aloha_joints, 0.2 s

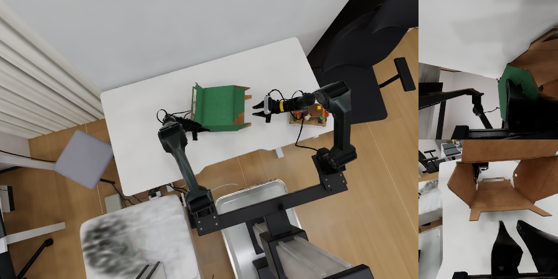R joints 8 135 -50 -67 -52 11, 350 -94 102, 28 77 -57, 93 -36 -3, 30. L joints 6 153 -88 -51 69 -27, 339 173 49, -29 -77 -57, 94 -34 -1, 3. Camera 42 257 1255, 20 -6 -98, -29 -96 0
[0.098, 2.662, -1.539, -0.896, 1.199, -0.465, 0.03, 0.136, 2.351, -0.866, -1.164, -0.904, 0.188, 0.30]

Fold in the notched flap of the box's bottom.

[0.098, 2.662, -1.539, -0.896, 1.199, -0.465, 0.00, 0.160, 2.404, -0.909, -1.128, -0.915, 0.152, 0.30]
